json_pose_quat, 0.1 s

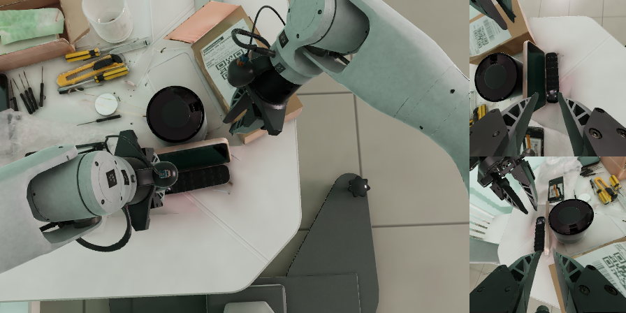R 366 21 116, -34 53 -78, 94 14 -31, 26. L 290 140 93, 18 -29 -94, -98 -12 -15, 40. Camera 152 25 993, 18 -1 -98, -5 -100 0
{"right": {"position": [0.366, 0.021, 0.116], "rotation": [0.324, -0.650, -0.683, -0.080], "gripper": 0.026}, "left": {"position": [0.290, 0.140, 0.093], "rotation": [0.046, 0.730, -0.662, 0.165], "gripper": 0.040}}

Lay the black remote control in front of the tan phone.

{"right": {"rotation": [0.325, -0.649, -0.683, -0.081]}, "left": {"position": [0.291, 0.141, 0.096], "rotation": [0.045, 0.730, -0.661, 0.167], "gripper": 0.039}}
